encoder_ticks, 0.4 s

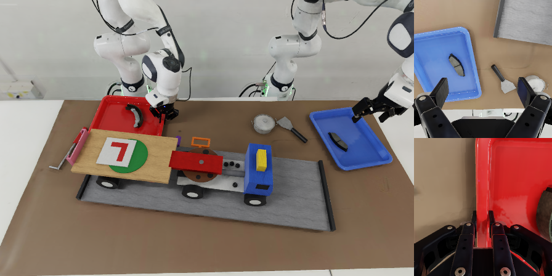R joints 11 -17 26 -159 -3 136 44, 288 -234 21, -2 -21 -98, -9 -97 21, 18. L joints -2 2 5 -91 -1 89 7, 547 484 322, -10 -1 -99, 0 -100 1, 88. Camera 1029 -78 907, -58 5 -81, 4 100 3
2175,1860,2343,236,2013,3601,2549,18,2030,2067,2103,1010,2039,3062,2128,88

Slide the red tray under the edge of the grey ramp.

2181,1881,2372,291,2020,3564,2586,0,2030,2067,2103,1010,2039,3062,2128,88
